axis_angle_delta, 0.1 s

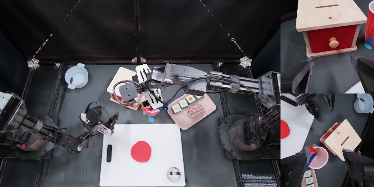R 103 -8 272, 17 39 -90, 87 37 32, 59. L 105 124 94, 80 -49 -35, -52 -86 0, 59. Camera -230 -25 937, 45 2 -89, 0 -100 -2

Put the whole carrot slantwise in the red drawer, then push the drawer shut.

right gripper: 6.0
left position: -0.7 0.5 0.2; rotation: 0.59 -0.24 -0.77 1.1; gripper: 6.0
